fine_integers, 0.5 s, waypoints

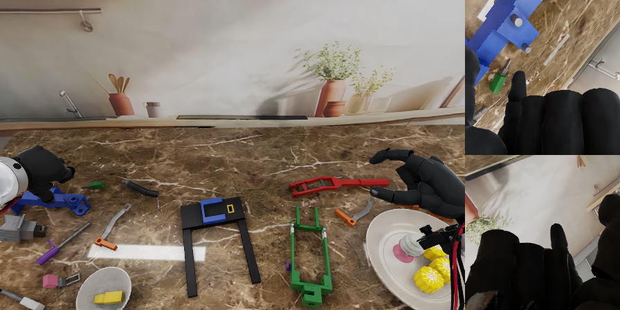R 470 -278 236, 27 95 -12, -95 24 -21, 47, tips -8 -118 205, 7 -175 197, -25 -133 94, -8 -135 88, 8 -125 80. L 551 430 88, 1 9 -100, 100 -2 0, 41, tips -18 122 203, -4 171 195, -23 131 94, -13 128 84, 4 124 76. Camera 160 -10 625, 69 0 -73, 0 -100 0
46958,-27765,23608,-12009,12810,8001,4651,-820,-11769,20477,722,-17541,19717,-2550,-13331,9392,-792,-13539,8786,826,-12473,7992,55120,43005,8754,-22038,-21539,-1001,4074,-1765,12229,20258,-416,17125,19496,-2275,13073,9409,-1310,12837,8443,442,12365,7589

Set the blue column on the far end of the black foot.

46952,-27771,23604,-12016,12802,8007,4617,-822,-11763,20479,722,-17541,19717,-2550,-13331,9392,-792,-13539,8786,827,-12472,7993,55140,43299,3421,-22025,-21550,-1002,3911,-1769,12220,20260,-419,17130,19498,-2275,13073,9409,-1311,12837,8443,442,12365,7589
